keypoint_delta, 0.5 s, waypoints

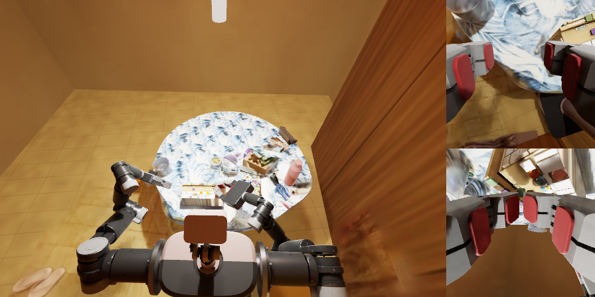R -28 1097 598, -53 64 56, -65 12 -75, 13. L -357 1060 599, 13 93 35, 93 1 -37, 79. Camera 1246, 0 77 63, 100 0 0

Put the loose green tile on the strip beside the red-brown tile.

R499505500498500497504499504 L499500500498500502506501498
